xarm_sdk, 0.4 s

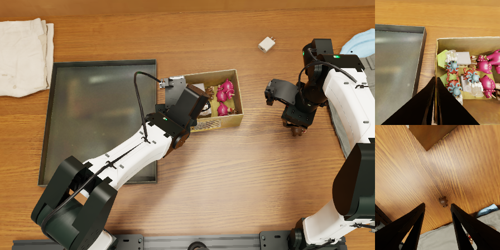R 322 -246 110, -1 11 -99, 90 -44 -6, 49. L 370 61 90, 65 5 -76, 7 -100 -1, 5. Camera 17 29 898, 34 0 -94, -2 -100 -1
right.set_servo_cartesian([321.5, -245.8, 109.5, -176.5, -5.1, 63.7])
right.set_gripper_position(447)
left.set_servo_cartesian([369.7, 61.0, 90.4, -179.0, -40.9, 3.1])
left.set_gripper_position(45)

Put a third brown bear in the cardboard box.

right.set_servo_cartesian([305.2, -277.8, 96.4, -179.0, -8.4, 80.4])
right.set_gripper_position(472)
left.set_gripper_position(0)
